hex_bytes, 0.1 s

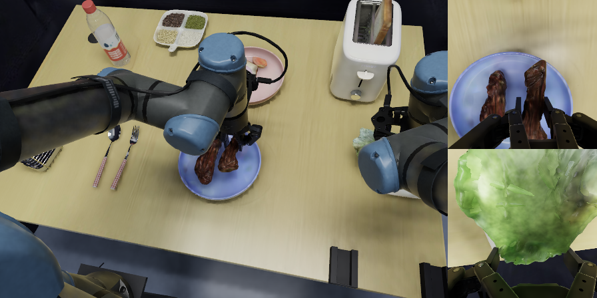R 385 699 296, 28 95 -10, 36 -1 93, 84. L -40 680 362, 0 100 0, 97 0 -24, 31. Camera 750, -8 89 46, 100 9 0

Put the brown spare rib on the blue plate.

8008008008008008002137FE80087D800800800DFB
